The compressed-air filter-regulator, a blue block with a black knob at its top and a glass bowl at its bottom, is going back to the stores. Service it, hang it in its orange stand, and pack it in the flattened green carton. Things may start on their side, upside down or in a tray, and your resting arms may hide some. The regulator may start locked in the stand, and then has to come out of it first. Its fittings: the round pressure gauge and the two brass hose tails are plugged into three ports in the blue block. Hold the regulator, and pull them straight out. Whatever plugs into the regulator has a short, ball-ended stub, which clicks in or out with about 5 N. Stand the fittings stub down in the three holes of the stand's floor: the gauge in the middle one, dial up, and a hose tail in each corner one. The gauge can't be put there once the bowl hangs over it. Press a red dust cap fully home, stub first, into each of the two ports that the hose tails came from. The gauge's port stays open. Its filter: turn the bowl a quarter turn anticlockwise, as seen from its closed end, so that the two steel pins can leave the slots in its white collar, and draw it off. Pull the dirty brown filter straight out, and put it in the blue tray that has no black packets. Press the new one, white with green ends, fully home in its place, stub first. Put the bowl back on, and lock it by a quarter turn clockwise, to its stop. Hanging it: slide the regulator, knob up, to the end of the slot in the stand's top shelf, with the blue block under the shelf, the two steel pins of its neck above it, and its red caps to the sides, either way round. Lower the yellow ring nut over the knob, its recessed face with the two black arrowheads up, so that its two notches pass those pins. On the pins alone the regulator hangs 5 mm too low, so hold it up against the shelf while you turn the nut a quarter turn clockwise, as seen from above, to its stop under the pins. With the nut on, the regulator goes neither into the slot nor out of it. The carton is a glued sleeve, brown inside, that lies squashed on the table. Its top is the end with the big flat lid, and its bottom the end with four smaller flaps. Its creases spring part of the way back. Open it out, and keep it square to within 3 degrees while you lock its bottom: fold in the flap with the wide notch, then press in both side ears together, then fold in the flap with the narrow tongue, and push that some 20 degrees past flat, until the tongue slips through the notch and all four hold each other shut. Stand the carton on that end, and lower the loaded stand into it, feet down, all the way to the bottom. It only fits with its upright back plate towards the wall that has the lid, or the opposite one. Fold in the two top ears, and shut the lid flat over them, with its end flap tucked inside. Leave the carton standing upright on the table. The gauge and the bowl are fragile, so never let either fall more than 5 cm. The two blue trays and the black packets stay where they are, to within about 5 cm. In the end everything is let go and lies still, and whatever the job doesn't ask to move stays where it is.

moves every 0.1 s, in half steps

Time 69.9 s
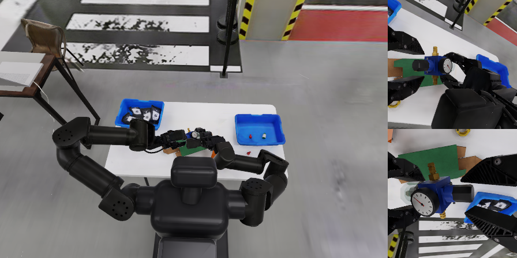C560 R499772399465572560494435576044e591737327 L482757385548574548528539412044e381671334

L508512506
L506512508
L508512506
L505508506
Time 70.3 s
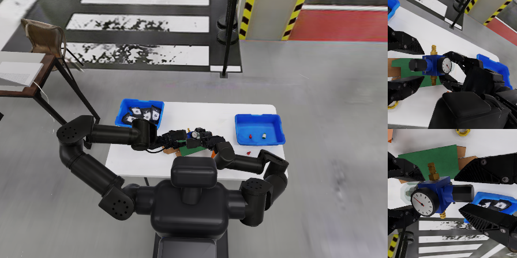C560 R499772399465572560494435576044e591737327 L483759387548574548528539412044e382672336

L503504503500500500460
L500500500500500500460
L500500500500500500466
L500500500500500500476
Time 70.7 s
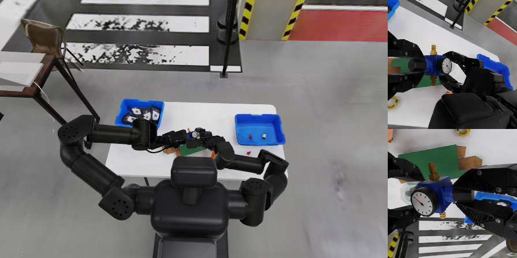C560 R499772399465572560494435576044e591738326 L483760387548574548528539412025e382672337

L500500500500500500476
L500500500500500500476
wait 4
R501500502511506507490 L500500500489494493490
R500498503521512514490 L500500500477488488490
R502500499525514515490 L502500496472486484490
R503498500525514515490 L502498499473486483490
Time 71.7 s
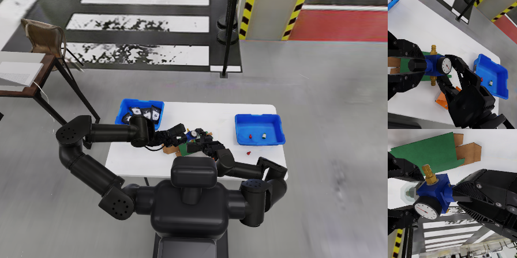C560 R499772399464559573506424564044e590744319 L483760387550576540538522410025e381673336

R502498499524514517490 L500500497473486483490
R503498500524516517490 L502498499475486485490
R503498500524516517490 L502498499475486485490
R501498502525514515490 L502498499475486485490
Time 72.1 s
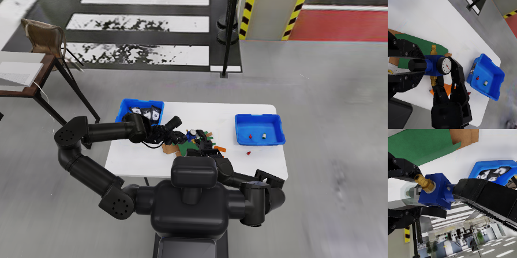C560 R499771400467540586522415548044e588752307 L483760387555577531549500413025e379675334

R500498500524514514490 L502498499475486485490
R502500499524516514490 L502498499475486485490
R502500499513508510490e480522457 L500498500487492490490
hold
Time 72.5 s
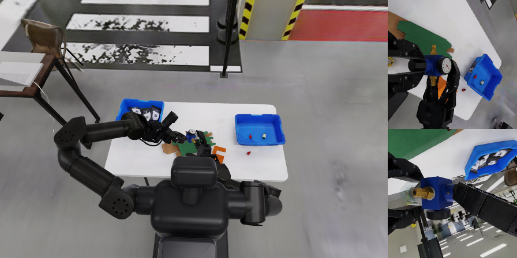C560 R499771400471526592531412534044e584757298 L483760386560576525555484418025e378676334

L501496502
L501496502
L501496502
L501496502
hold
R505504503
R509506505
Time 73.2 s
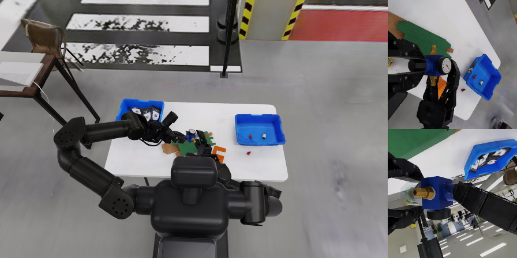C560 R499770400470525592532412534044e585757297 L483760386560576525555485418025e378676333

R511508507
R513510507
R516512507
R515512506
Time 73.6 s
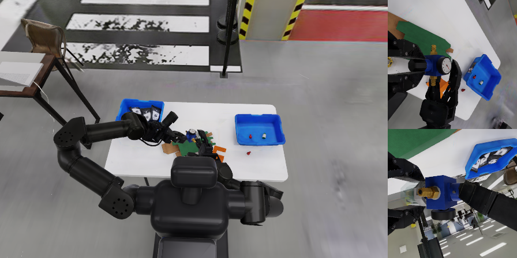C560 R501771402471525592532412534044e586757297 L483760386560576525555485418025e378676333

R510508502
R502510499
R500510497
R500510497
R500508497
R500508497
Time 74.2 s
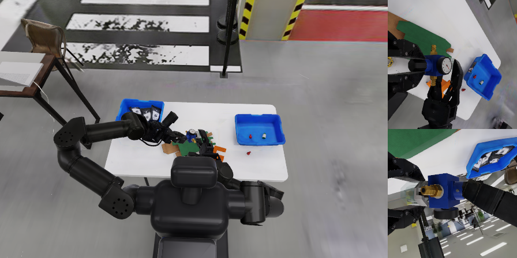C560 R502771402471525592532411534044e586756297 L483760386560576525555485418025e378676333

R500506497
R499504498
hold
hold
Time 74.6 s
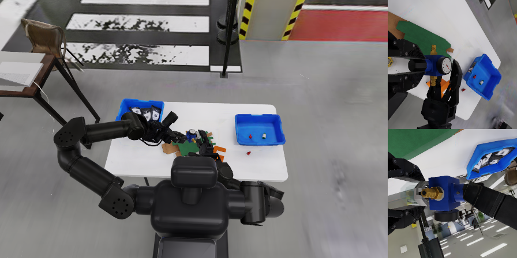C560 R502772402471525592532412534044e587756296 L483760386560576525555485418025e378676333

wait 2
R523512515
R546526527
R575522522493506495490
R579514505487506493490
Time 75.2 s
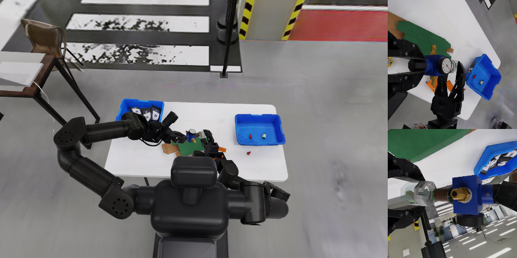C560 R512777404472530591531413538044e592753295 L483760386560576525555485418025e378676333

R550498501492504496490
R548494489487506493490
R557494474477506491490
R556482480481506492490
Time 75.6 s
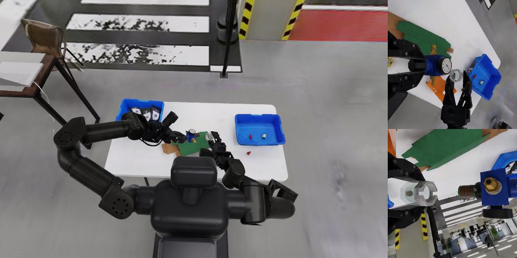C560 R523778401478544587527417549044e598748295 L483760386560576525555485418025e378676333

R554480481481506492490
R561486476477506491490
R556482480482506491490
R556484480482506491490
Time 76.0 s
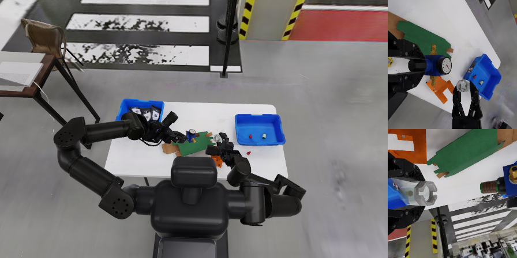C560 R535777396485559579525425561044e605741297 L483760386560576525555485418025e378676333

R561488476477506491490
R556486480481504492490e523468507
R554488481482504491490e520470502
R564498474477508491490
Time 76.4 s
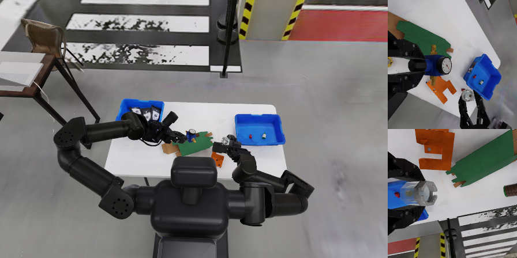C560 R547777390492573568523435573044e610733299 L483760386560576525555485418025e378676333

R559494480480508491490
R554502481481506490490
R559514478478506489490
R560518479480506491490e514478489
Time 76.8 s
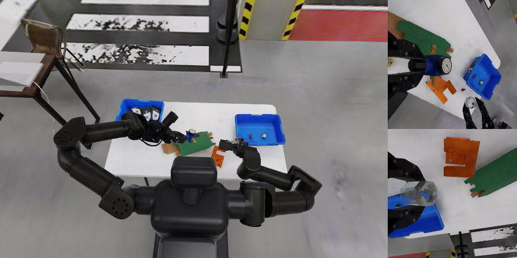C560 R559779384501584555522446581044e614726300 L483760386560576525555485418025e378676333

R559522480480506491490e510486484
R559534478480506491490
R560538479480506491490
R537522488488504494490
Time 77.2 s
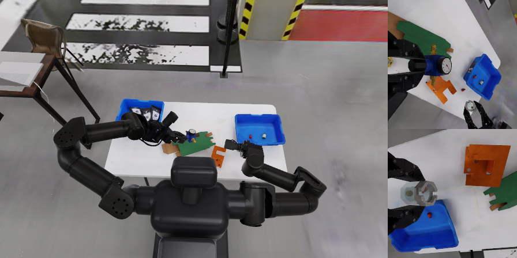C560 R570785380507590542523457588044e616723298 L483760386560576525555485418025e378676333

R535524489489504493490
R544538482484504493490
R555548479480506491490
R534528488488504494490
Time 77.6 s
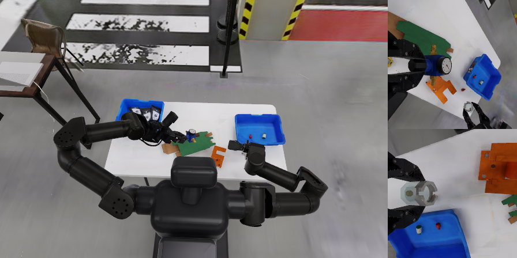C560 R578793376513594531523466591044e616721298 L483760386560576525555485418025e378676333

R534526488488504494490
R544538482484504493490e497508497
R555548479480506491490e496510495
R533530486488504494490
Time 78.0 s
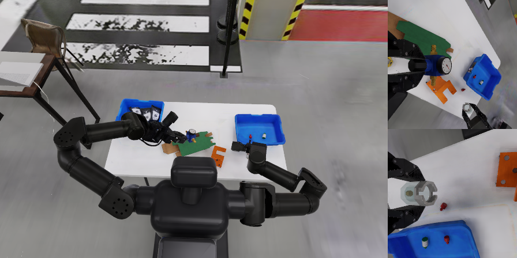C560 R586800372518596520525476594044e616722297 L483760386560576525555485418025e378676333

R534528488488504494490
R542538481484504493490
R552548478481506492490
R531528488488504494490
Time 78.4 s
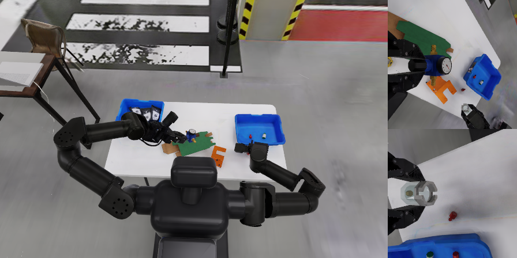C560 R594807369523597508527485595044e616723298 L483760386560576525555485418025e378676333

R533528486488504494490
R539536484485504494490
R543538480484506493490
R533530486488504494490
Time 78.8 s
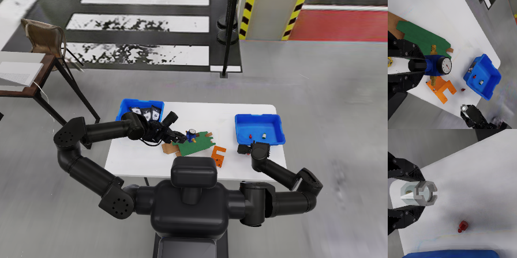C560 R602814365527596498529494595044e614725300 L483760386560576525555485418025e378676333

R522528492492502496490
R516526495493502498490
R509522495
R507518496497500500490
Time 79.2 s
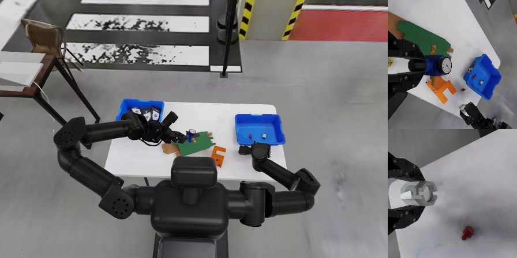C560 R605819364528596494530497595044e613727300 L483760386560576525555485418025e378676333

R506516498496500498490
R507516496
R506514498
R505514496497502500490
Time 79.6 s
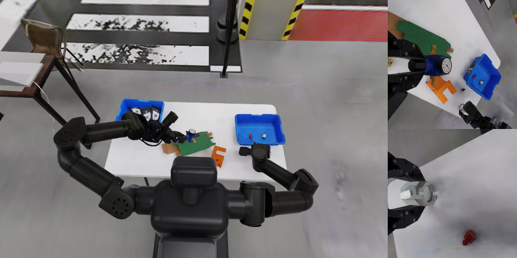C560 R606822364529595492530499595044e613728301 L483760386560576525555485418025e378676333

R503510497
R503504500
hold
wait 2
R500506500
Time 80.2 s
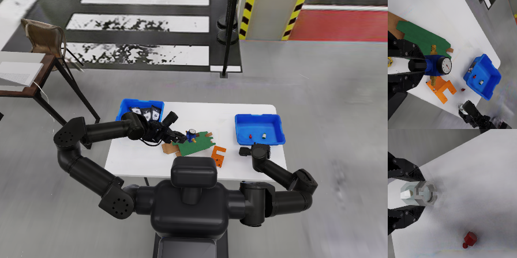C560 R606823363529595491531500595044e612729301 L483760386560576525555485418025e378676333

R500512500
R499514498
R499514498
R499514498
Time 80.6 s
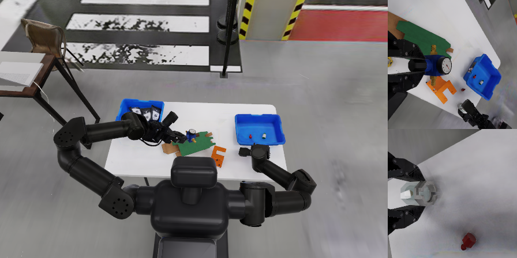C560 R606825364529595491531499595044e611730301 L483760386560576525555485418025e378676333

R499514498
R500508497
R500500500
hold
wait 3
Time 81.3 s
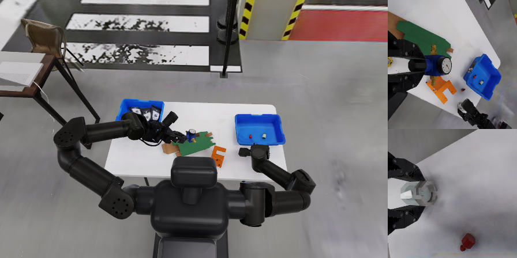C560 R606826364529595491531499595044e611730302 L483760386560576525555485418025e378677334

R500500500500500500523 L504530502509494498490
R500500500500500500523 L508560501519488498490
R500500500500500500521 L503566485511490501490
R490472503500500500508 L502566480508492501490
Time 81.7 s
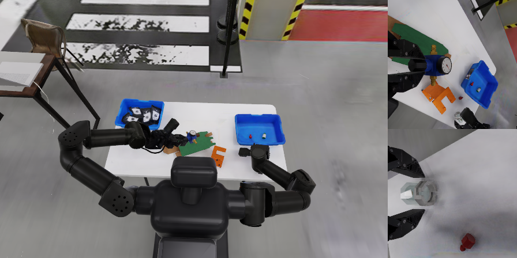C560 R606825364529595491531500595065e611730302 L485768388558571539560494421025e378683335

R481444505 L506566492517490499490
R483444511 L505568481511492501490
R469456512506502508500 L506568479510492500490
R452458514508506516500 L508566491516490500490
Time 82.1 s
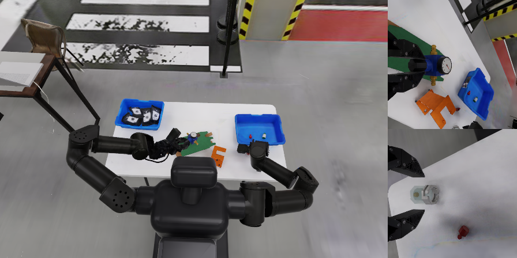C560 R600815365525597492532500595066e613727302 L486778389556564553566504425025e380692338

R451458516508506516500 L505572483511490501490
R449462516510506518500 L505570483513492500490
R440464515509506521500 L503568487516490500490
R443464518511506520500 L503570485514490501490
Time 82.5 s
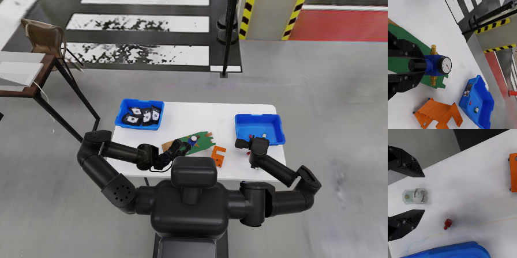C560 R588808368511599497537499593066e613726302 L487790389551556565572513432025e384703342

R441466520511508520500 L505546483506496501490
R437466518511508522500 L501524486
R441466517512506521500 L498506494
R443466518511506520500 L501504494
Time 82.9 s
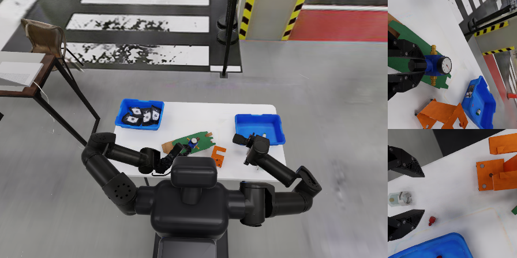C560 R576801371496600504542498591066e612728301 L488794388550555566573514433025e387707343

R439466517509508521500 L501504494
R441466517509508521500 L499504493
R441466517511508522500 L499504493
R438468519511508522500 L499502496
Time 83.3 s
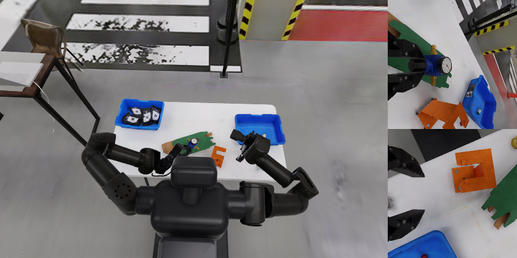C560 R563795375481598511547499588066e610733300 L488794387550556566573514433025e387708343

R441470517511508520500
R439472517512508521500
R433474516512508524500
R442480514508506522500
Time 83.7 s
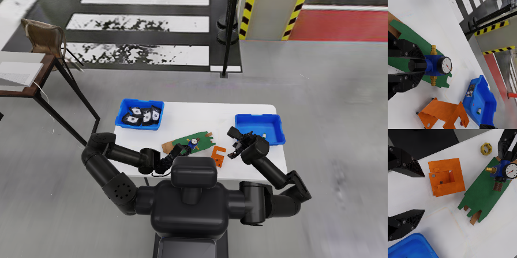C560 R550789378466592519551501586066e604741299 L488794387550556566573514433025e387708343

R441482517508508522500
R436482519512510524500
R442486514509508521500
R443490513509506521500
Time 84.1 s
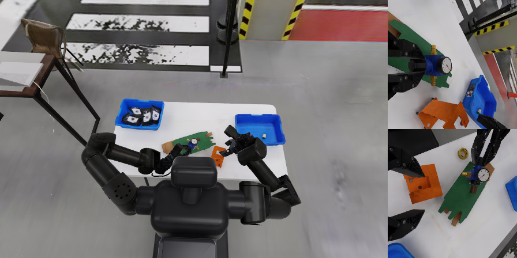C560 R537786382454584528555503583066e596750297 L488794387550556566573514433025e387708343

R436490516512508524500
R442494511508508522500
R443494513508508522500
R437492518511508522500
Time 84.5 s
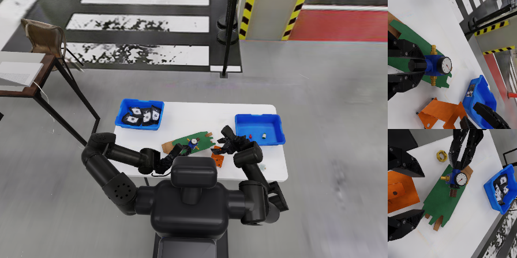C560 R524784385443573536559506581066e584758293 L488794387550556566573514433025e387707343

R445496511506508521500
R446496513508508522500e429534470
R443496516509508521500e427530467
R446500510506508521500
